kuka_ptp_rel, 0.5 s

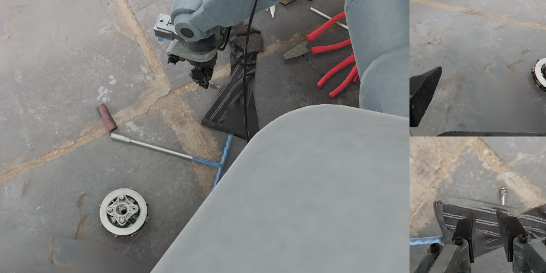R joints 9 41 -96 73 104 -41 7, 390 -379 85, -8 -3 -100, 32 -95 0, 24. L joints 115 -74 -29 -123 -10 14 -1, 295 202 237, 80 -14 -58, -16 -99 1, 101. Camera 88 28 1203, 19 -25 -95, -80 -61 0

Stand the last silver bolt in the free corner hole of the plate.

R: PTP_REL {A1 2.49, A2 6.88, A3 -10.28, A4 -8.62, A5 5.92, A6 0.05, A7 -7.54}
R: GRIP(24.2)
